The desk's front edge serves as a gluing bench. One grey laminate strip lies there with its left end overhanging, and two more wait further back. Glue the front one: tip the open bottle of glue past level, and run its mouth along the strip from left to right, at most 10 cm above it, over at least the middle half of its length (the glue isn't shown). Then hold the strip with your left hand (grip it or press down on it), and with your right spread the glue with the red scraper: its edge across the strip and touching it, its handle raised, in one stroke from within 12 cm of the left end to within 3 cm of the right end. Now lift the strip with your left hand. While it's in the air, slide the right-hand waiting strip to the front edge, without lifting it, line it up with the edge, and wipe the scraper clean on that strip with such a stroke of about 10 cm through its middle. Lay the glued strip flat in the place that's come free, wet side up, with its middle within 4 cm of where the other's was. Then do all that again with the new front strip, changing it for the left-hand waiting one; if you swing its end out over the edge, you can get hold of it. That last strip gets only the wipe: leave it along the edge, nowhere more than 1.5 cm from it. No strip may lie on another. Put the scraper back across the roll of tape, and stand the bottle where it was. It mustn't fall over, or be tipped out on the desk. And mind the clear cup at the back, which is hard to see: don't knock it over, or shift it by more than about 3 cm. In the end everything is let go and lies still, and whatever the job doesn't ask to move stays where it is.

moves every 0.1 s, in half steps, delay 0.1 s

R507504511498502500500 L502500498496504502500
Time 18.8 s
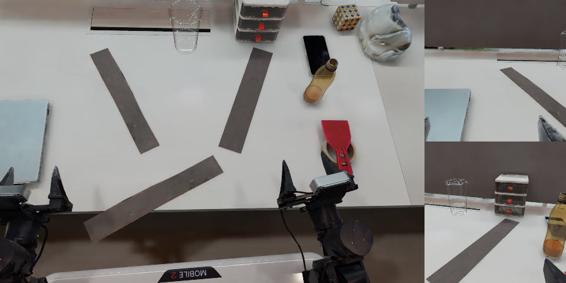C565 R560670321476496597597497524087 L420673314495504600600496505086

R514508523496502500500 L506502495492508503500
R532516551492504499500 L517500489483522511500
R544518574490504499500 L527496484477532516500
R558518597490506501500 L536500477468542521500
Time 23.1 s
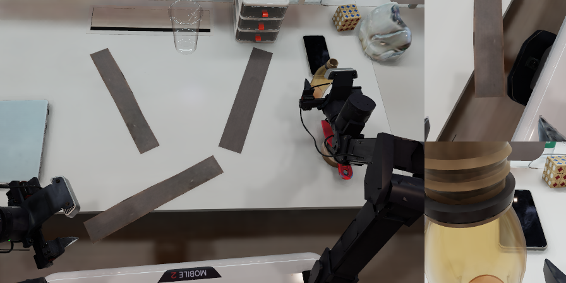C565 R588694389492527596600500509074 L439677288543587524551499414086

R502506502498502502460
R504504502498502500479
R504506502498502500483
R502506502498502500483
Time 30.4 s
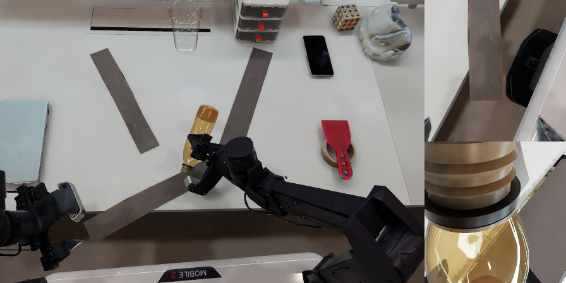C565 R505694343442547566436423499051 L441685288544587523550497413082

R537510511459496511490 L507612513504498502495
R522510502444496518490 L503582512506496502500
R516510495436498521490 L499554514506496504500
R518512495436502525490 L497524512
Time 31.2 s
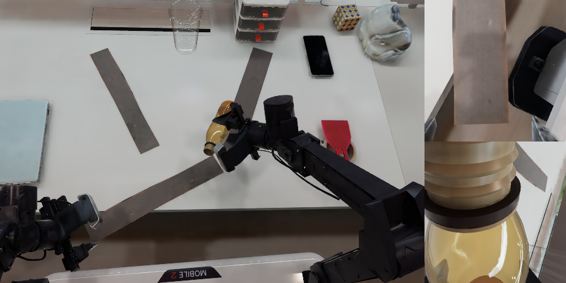C565 R519692350429557540464421549051 L443705289544587524551498414077

R564494531472538542490 L496504500
R569492536478544544490 L498502500
R569486540480546547490
R571482542482546547490
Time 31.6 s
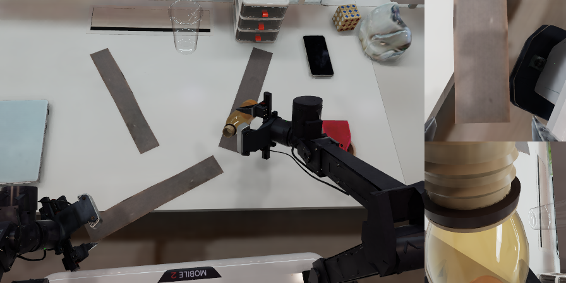C565 R532690357429545554500423564051 L443706289543587524551499414077

R571484544482546547490
R573490542482546547490
R573492542482546547490
R577490544482548545490
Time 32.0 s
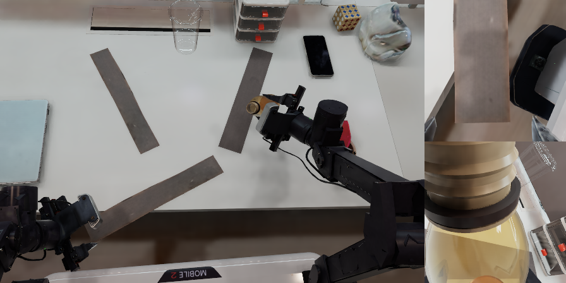C565 R546686366437532571540434564051 L443706289542587524551499414077

R580490547480550545490
R582494547480552545490
R582496547480552545490
R582492547482552545490
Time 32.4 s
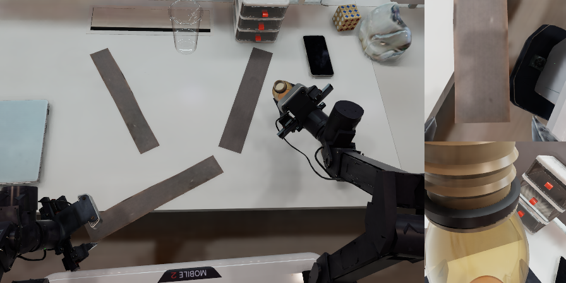C565 R560684374455526585573455552051 L443706289542587524551499414077

R582490547484550547490
R584492547484550547490
R585494545482552545490
R579508541483546541490
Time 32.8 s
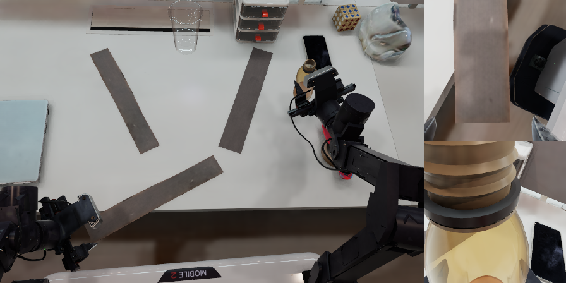C565 R573681382473524593592478532051 L443706289542587524551499414077

R571526536483542537490
R556552527488530527490
R545564520491520517490
R527562512495510508490
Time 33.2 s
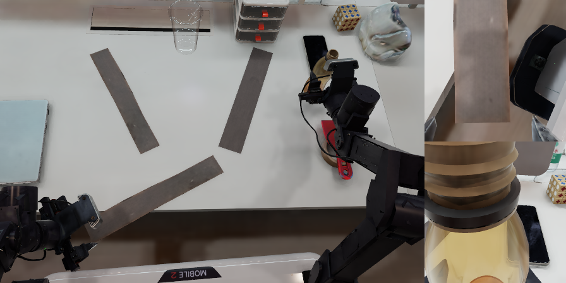C565 R585687388490529595599499511051 L443706289542587524551499414077

R517550507500506502490
R508530505
R504522500
R504512498
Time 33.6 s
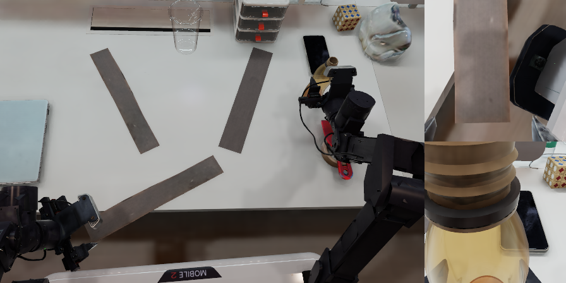C565 R587693390492528596600499509051 L443706289542587524551499414077

R504512498
R504512498
R504512498
R504510498
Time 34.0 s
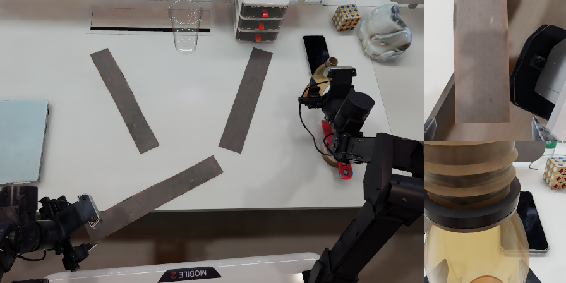C565 R587693390492528596600499509051 L443706289542587524551499414077

R502510498
R502508498
R502506498
R502506498
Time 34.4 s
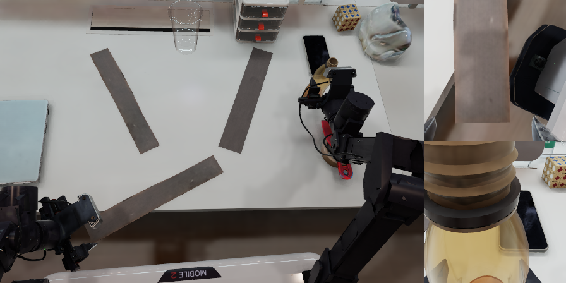C565 R588694390492528596600499508051 L443706289542587524551499414077

R502506498
R500506498
R500504500
R500504500
R500506498
R500504498
R500504500
R500504500
R500504500
R500504500
R500504500
hold
hold
R500504498
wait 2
R498502498500500502536 L502508502
R498504498498500502536 L504518502
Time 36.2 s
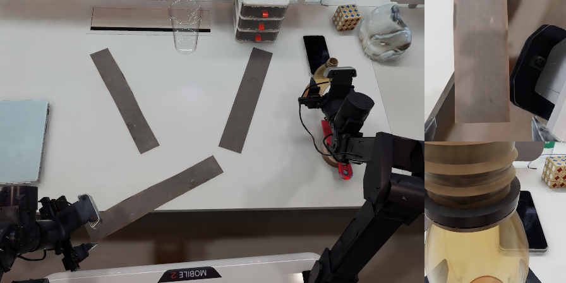C565 R588694389493528596600500508058 L443706289542587524551499414077

R500498500500500500527 L508534505
R500482504506498498508 L507544507
R501478492508498499500 L505542508
R500476478506498498500 L502536506
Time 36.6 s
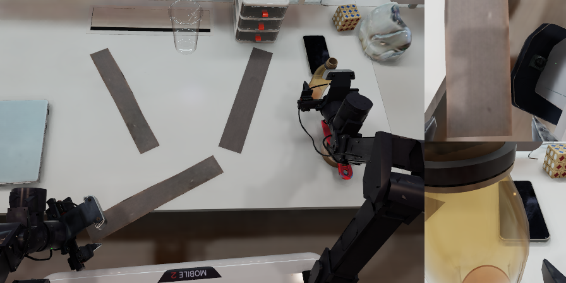C565 R588696388493530595600501507085 L444713290542587523551498414077

R505474442502498498500 L502526504
R509474414496498498500 L500518502
R517484391486500499496 L500508502
R520496381478500498500 L500504500
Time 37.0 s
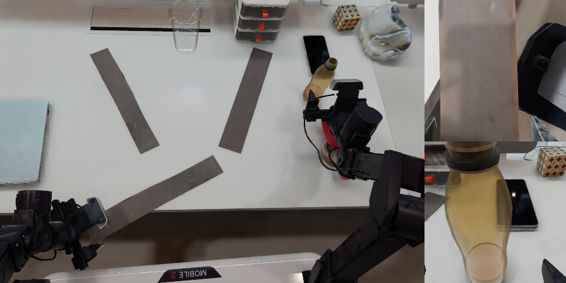C565 R590691374494532594600501506084 L444716290542587524551499414077

R525514370468498499491 L500504498498500500467
R527524364460498499492 L500504496498500500467
R526532360454498498489 L500502496500500500479
R524534357452498500492 L500502498500500500488
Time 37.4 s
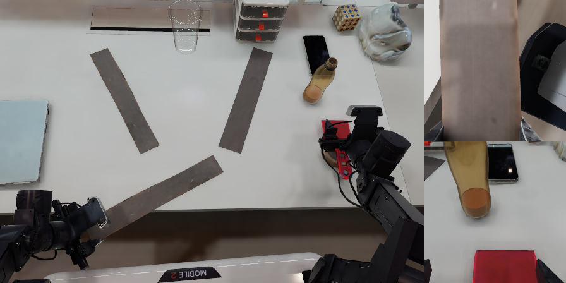C565 R597691349497551586600500504073 L444716290542587524551499414056

R519534369456498500489 L500502498498500498488
R514530381462496501493 L500502498498500498488
R507520418474494502500
R500512448484494503500
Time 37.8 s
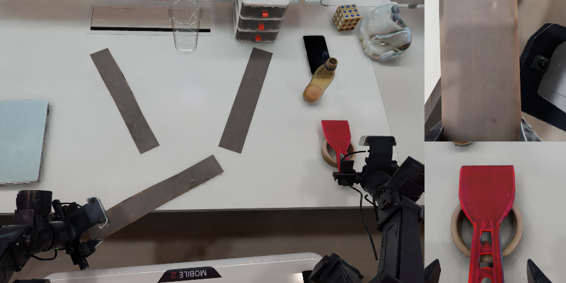C565 R602695329499568573600500501063 L444716290543587524551499414056

R494504477492494501500
R493498491498494502500
R494498500
R494498502
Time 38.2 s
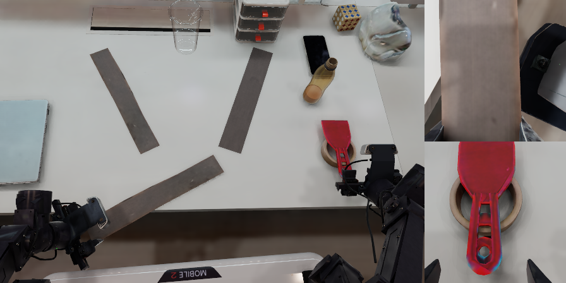C565 R602697324498572569600500503063 L444716290543587524551499414056

R494496502
R494496502
R496498502
hold
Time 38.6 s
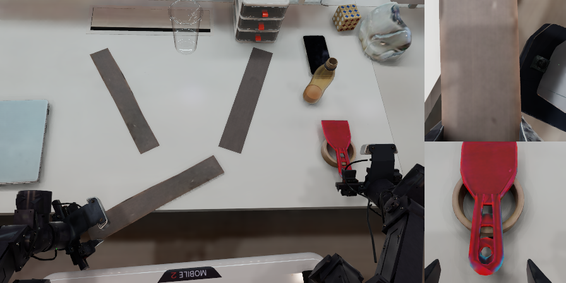C565 R602696324496572569600501504063 L445716290543587524551498414056

hold
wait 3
R500510506
R499520512
R500538520500504500500
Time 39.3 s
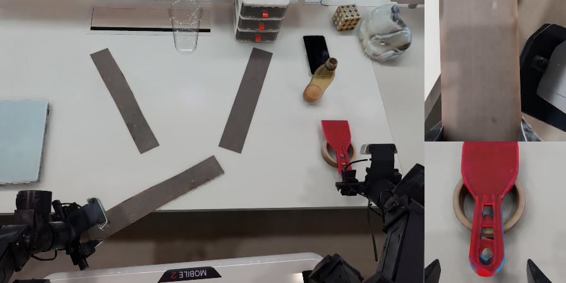C565 R601698325495572569600502505063 L445716290543587524551498414056

R502552524
R504550522500506498500
R507540519502506496500
R507526513502504496500
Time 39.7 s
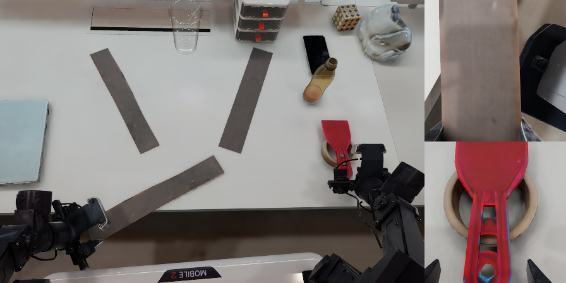C565 R601707329495572569600502504063 L445716290543587524551498414056

R507518507
R506508504
R504504500
R502502498500504498460
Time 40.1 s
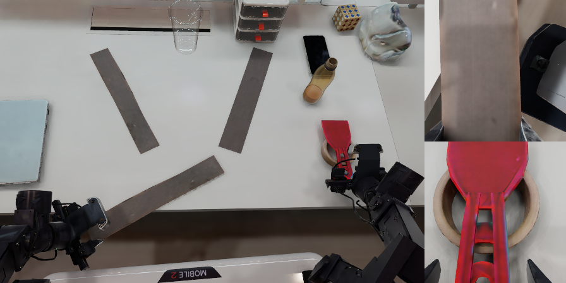C565 R601709330496572570600502504063 L445716290543587524551498414056

R502504498498504498460
R504504498498502498470
R504502498500502498484
R504502498500502498484
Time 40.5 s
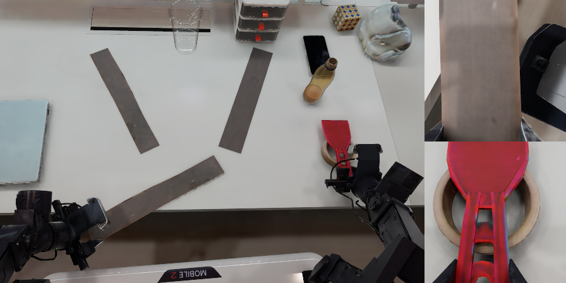C565 R601709330496572570600502504036 L445717290543587524551498414056

R502502498498502498484
hold
R502502498
R502490496
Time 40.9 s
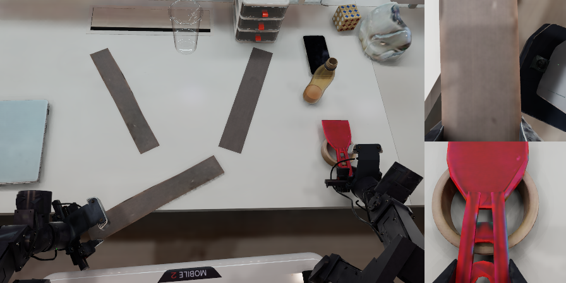C565 R601709330497572570600501503036 L445717290543587524551498414056

R502478494
R489454489500494500490
R475436488500488498490
R445440485497474494490
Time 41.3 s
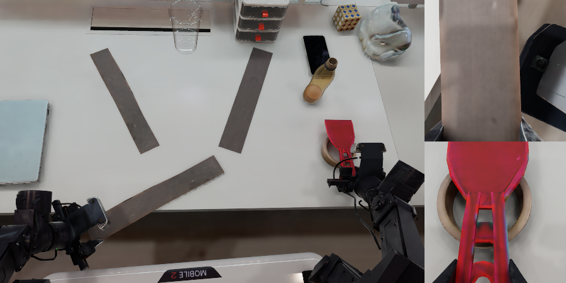C565 R601702328499573569600498503036 L445717290543587524551498414056

R419454483493462491490
R395472479489450487490
R383482480487444483490
R379486482488442481490
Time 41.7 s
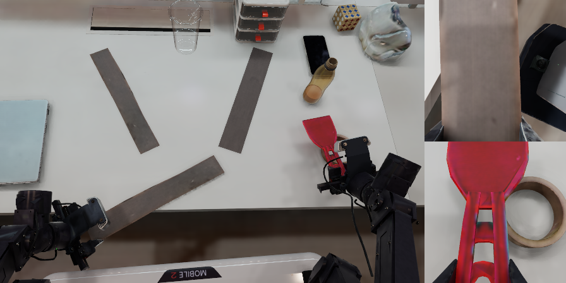C565 R583695325487577562595491531036 L445717290543587524551498414056

R381484482490444481490
R383482482490444481490
R383482482490444481490
R383482482488444481490
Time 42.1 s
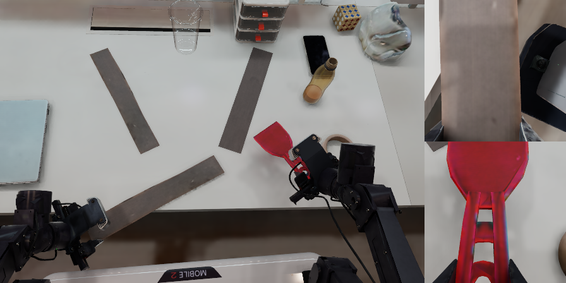C565 R564693322477583551578484561036 L445717290543587524551498414056

R383484480488446479490
R383484480490446479490
R385484481490446481490
R385484483488444481490
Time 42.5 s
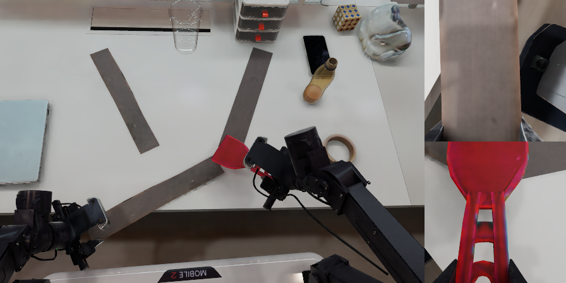C565 R539689319473590533544481588036 L445717290543587524551498414056

R385484481488444481490
R386484477488442479490
R386484477488442479490
R388486477488442479490
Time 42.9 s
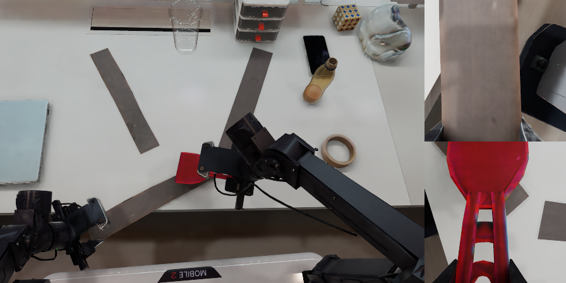C565 R520687317476595519512484598036 L445717290543587524551498414056

R390486475486442479490
R392486473486442479490
R392486471484442479490
R404494470484446479490
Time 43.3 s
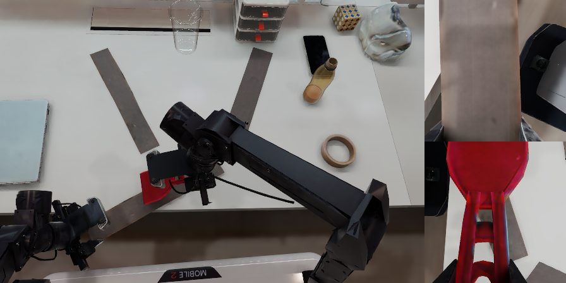C565 R497684316484599505475491597036 L445717290543587524551498414056

R416500469486450481490
R454514474487468487490
R484522479491482493490
R501512486492492497490
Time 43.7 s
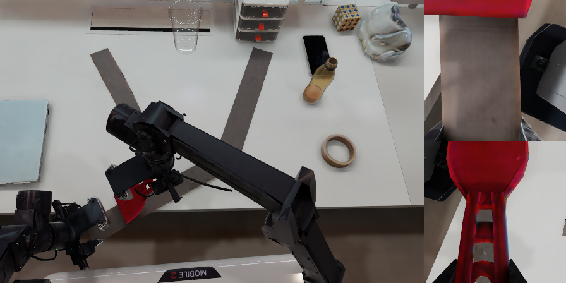C565 R483686312495600496451501587036 L445717290543587524551498414056

R499502492496496502490
R499500492
R499498490
R499496490
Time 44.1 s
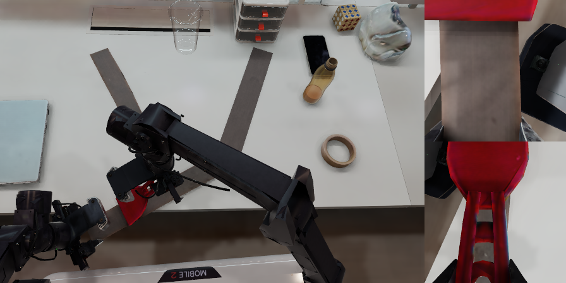C565 R483687313496600496450501587036 L445717290543587524551498414056

R499494490
R499496492
R500496494
R500496496
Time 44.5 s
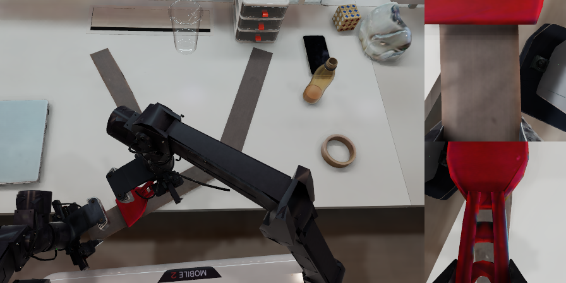C565 R483687312495600495450502586036 L445717290543587524551498414056

R500498496
hold
hold
hold
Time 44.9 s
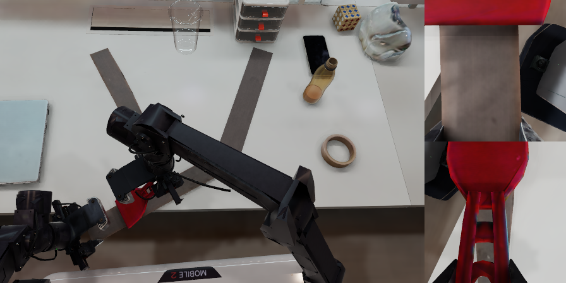C565 R483687312495600494449502586036 L445717290543587524551498414056

hold
R502508502
R506516504
R507530509
R509538513500500500490
R518536520
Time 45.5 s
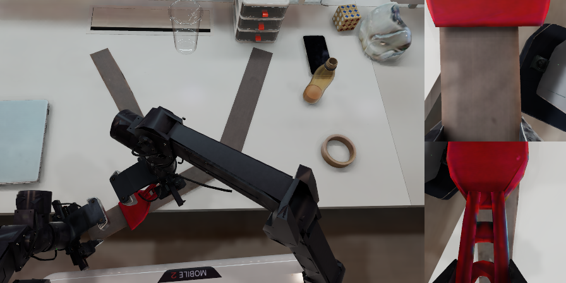C565 R485692312496600493449503586036 L445717290543587524551498414056

R528530524
R545520534
R561512541
R568506546
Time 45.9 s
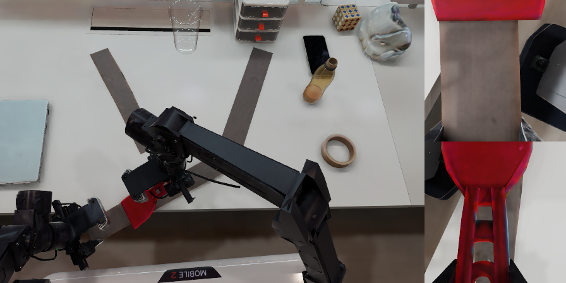C565 R490695315494600492449504586036 L445717290543587524551498414057

R565506545
R563506543
R563506541
R565506541
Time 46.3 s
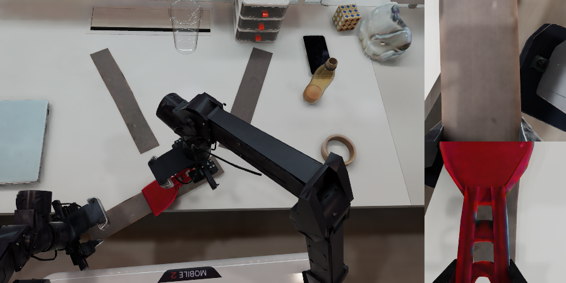C565 R503696322494600493450504587036 L445717290543587524551498414057

R565506541
R565506541
R565506541
R565506539
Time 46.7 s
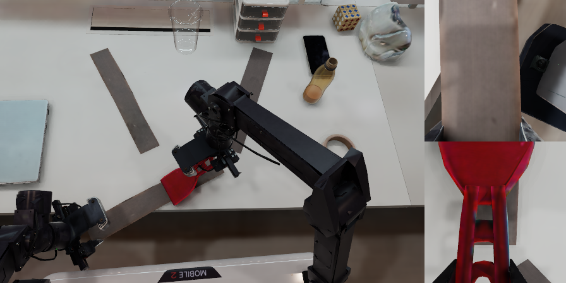C565 R516697331494600493450503587036 L445717290543587524551498414057

R565506539
R565506539
R563508537
R565508537
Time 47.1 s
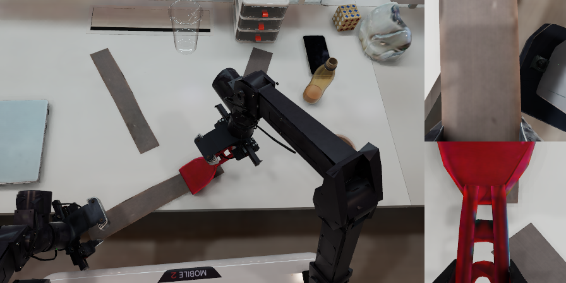C565 R528697338494600493450503587036 L445717290543587524551498414057

R565506537
R565508537
R565508537
R563504537
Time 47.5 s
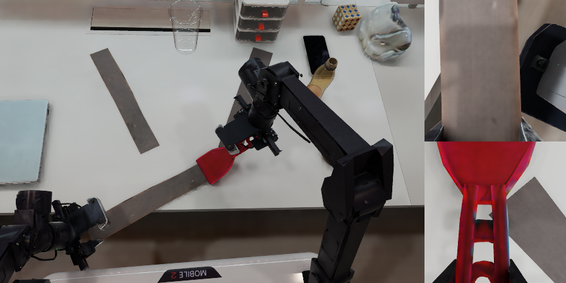C565 R539698345493600494450502586036 L445717290543587524551498414057

R561498535
R550474524498500498490
R539452513496504500490
R538458497498518504490
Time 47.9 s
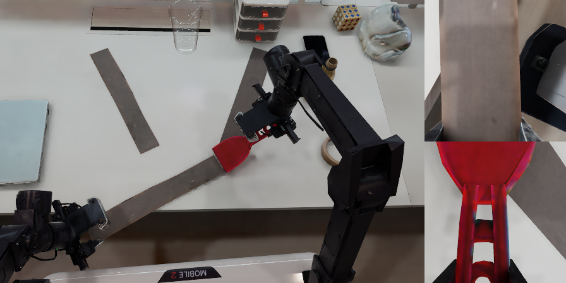C565 R549692351492600496451500587036 L445717290543587524551498414057

R543476485499532508490
R550494480503548510490 L500490500
R554504482507558513490 L500480500
R551510484509564515490 L502456504
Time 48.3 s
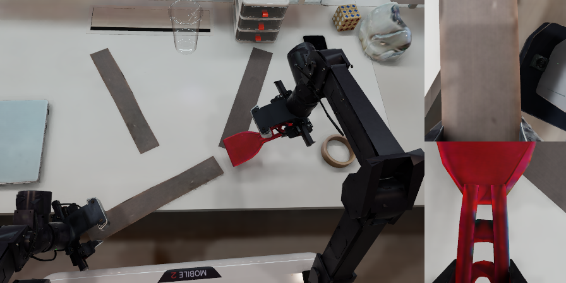C565 R558690346486599499474497596036 L444716289542588522551497414057

R551510484509566517490 L505434512504496498490
R551510486511566517490 L506420523504484496490
R551510486511564517490 L506420527502474496490
R551510488511564517490 L505424541502458494490
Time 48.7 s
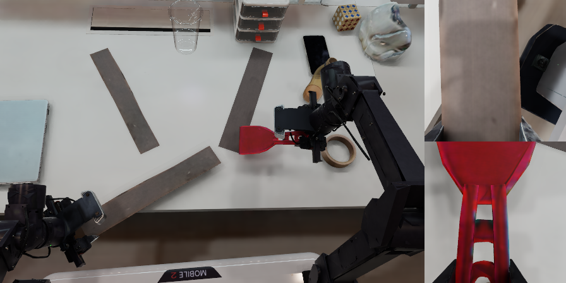C565 R568692341479597512515491599036 L443704292538588527558499419056

R551510488511564517490 L504430550502446494490
R551510488509564517490 L503432560502436494490
R553508488509564517490 L503432564504430494490
R553508486511566517490 L503436562506434495490
